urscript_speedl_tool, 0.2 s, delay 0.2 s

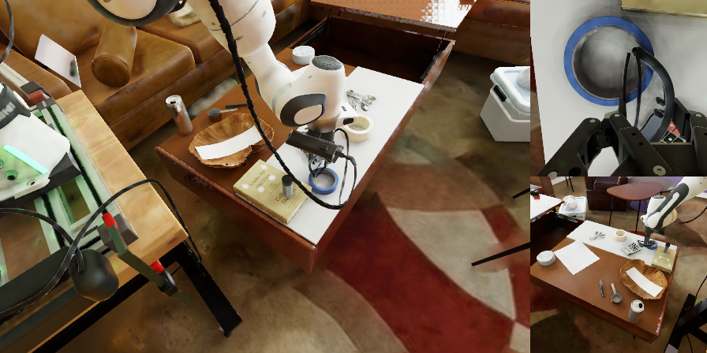R 114 659 560, 1 100 0, -83 0 55, 51. Camera 699, -7 79 61, 100 9 0

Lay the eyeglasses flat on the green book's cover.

speedl(in_tool([0.090, 0.064, -0.086, -0.09, -0.16, 0.59]), a=5)
rq_move(220)
